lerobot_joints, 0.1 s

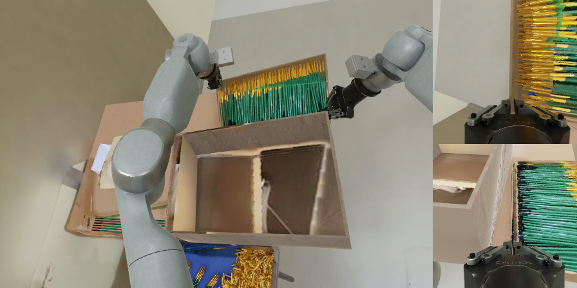R joints -156 -88 95 30 66 8 -68, 600 134 28, -16 70 -69, 97 25 3, 3. L joints 149 60 -92 -30 -24 11 51, 758 450 33, 37 16 -91, -90 -19 -40, 8. Camera 153 3 858, 38 42 -83, 18 -91 -38
{"right_j1.pos": -155.9, "right_j2.pos": -87.6, "right_j3.pos": 94.7, "right_j4.pos": 29.9, "right_j5.pos": 65.5, "right_j6.pos": 8.2, "right_j7.pos": -67.6, "right_grip.pos": 3, "left_j1.pos": 148.6, "left_j2.pos": 60.1, "left_j3.pos": -91.5, "left_j4.pos": -29.9, "left_j5.pos": -24.2, "left_j6.pos": 11.5, "left_j7.pos": 51.2, "left_grip.pos": 8}

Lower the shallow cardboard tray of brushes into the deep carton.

{"right_j1.pos": -154.5, "right_j2.pos": -87.1, "right_j3.pos": 94.9, "right_j4.pos": 31.2, "right_j5.pos": 65.6, "right_j6.pos": 6.0, "right_j7.pos": -68.0, "right_grip.pos": 0, "left_j1.pos": 147.5, "left_j2.pos": 59.8, "left_j3.pos": -91.6, "left_j4.pos": -30.2, "left_j5.pos": -24.2, "left_j6.pos": 10.9, "left_j7.pos": 52.5, "left_grip.pos": 0}
